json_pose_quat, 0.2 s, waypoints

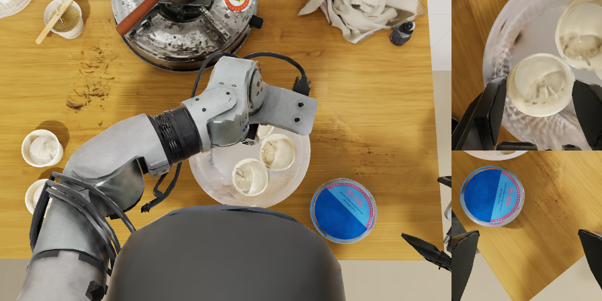R 148 -245 128, 37 56 -74, 83 -56 0, 82. L 274 -25 45, -5 -20 -98, -97 23 0, 53. Camera 105 13 774, 17 1 -99, 4 -100 0
{"right": {"position": [0.148, -0.245, 0.128], "rotation": [0.169, -0.825, -0.438, -0.315], "gripper": 0.082}, "left": {"position": [0.274, -0.025, 0.045], "rotation": [0.082, 0.619, -0.779, 0.066], "gripper": 0.053}}

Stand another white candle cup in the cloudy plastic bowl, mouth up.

{"left": {"position": [0.273, -0.024, 0.044], "rotation": [0.084, 0.617, -0.780, 0.064], "gripper": 0.047}}
